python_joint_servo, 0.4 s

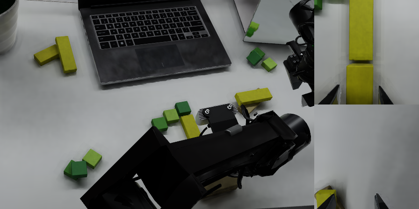R joints 12 126 117 -78 15 87, 440 -259 89, 6 -25 -97, -97 -24 1, 42. L joints -58 129 105 -56 -27 -70, 309 -56 33, 40 11 -91, 25 -97 0, 41. Camera -8 200 708, 54 -19 -82, -7 -98 19
right.servo_j([0.211, 2.201, 2.035, -1.353, 0.264, 1.523])
right.gripper.move(0.042)
left.servo_j([-1.013, 2.258, 1.828, -0.981, -0.465, -1.228])
left.gripper.move(0.041)

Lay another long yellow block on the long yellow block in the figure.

left.servo_j([-0.964, 2.195, 1.870, -1.064, -0.464, -1.171])
